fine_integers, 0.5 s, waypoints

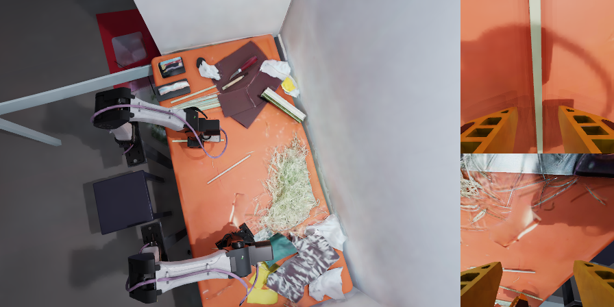R 318 -246 125, 0 20 -98, -94 -33 -6, 67. L 277 162 17, -1 0 -100, -25 -97 0, 39. Camera 340 -128 1067, 5 18 -98, 96 -27 0
31828,-24643,12548,-24293,17124,1788,6695,27697,16174,1656,-31137,3945,168,3865

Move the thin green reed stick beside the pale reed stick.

31828,-24643,12548,-24294,17124,1788,6822,27563,16381,77,-31175,3969,167,3754
